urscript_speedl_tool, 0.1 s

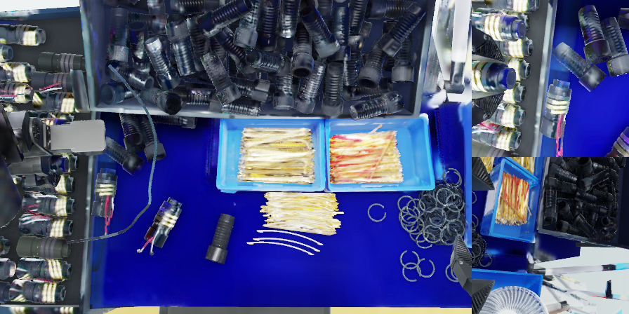R 383 769 37, -16 57 81, 98 2 18, 103. L -331 879 149, -9 100 0, 9 1 -100, 39. Camera 975, 0 98 18, 100 0 0

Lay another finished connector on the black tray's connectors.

speedl(in_tool([0.000, 0.000, 0.000, 0.00, 0.00, 0.00]), a=5) # right
rq_move(0) # right
speedl(in_tool([-0.014, 0.001, 0.084, -0.01, -0.03, 0.10]), a=5) # left
rq_move(255) # left
